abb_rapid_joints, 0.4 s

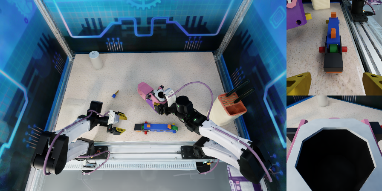R joints 39 53 24 5 -1 3, 250 -94 168, 69 60 -41, 64 -77 -5, 73. L joints -14 65 15 -11 68 58, 137 109 95, -5 -94 -33, -100 5 1, 61. Camera -164 -8 951, 49 1 -87, 0 -100 -2
T_ROB_R: MoveAbsJ [39.4,53.1,24.3,4.9,-1.3,2.8], vmax, fine, tool0;
T_ROB_R: g_MoveTo 72.6;
T_ROB_L: MoveAbsJ [-14.5,65.2,15.5,-10.6,68.3,57.6], vmax, fine, tool0;
T_ROB_L: g_MoveTo 61.3;

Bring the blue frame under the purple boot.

T_ROB_R: g_MoveTo 60.1;
T_ROB_L: MoveAbsJ [-23.5,78.9,8.3,26.0,61.5,40.1], vmax, fine, tool0;
T_ROB_L: g_MoveTo 62.1;
